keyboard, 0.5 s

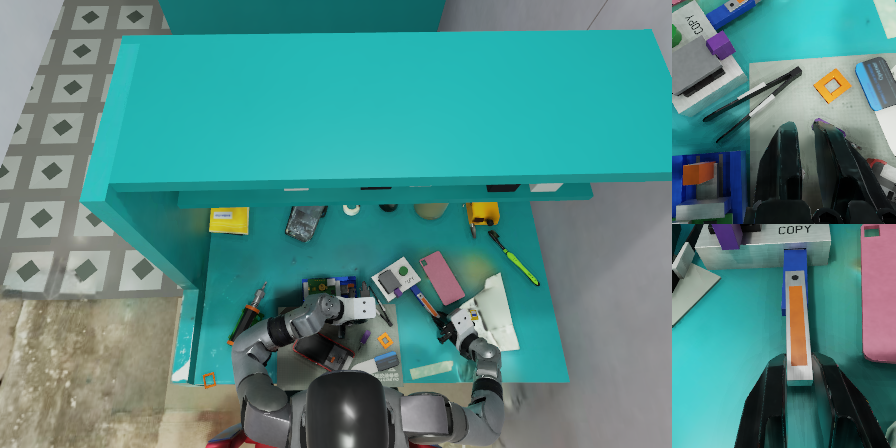R 283 1167 234, -51 55 66, 81 6 58, 13. L 83 1080 215, 63 78 0, -3 3 -100, 10. Camera 1188, 1 92 39, 100 -1 0

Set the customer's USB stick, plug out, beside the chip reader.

R> a1 s1 e2 z14
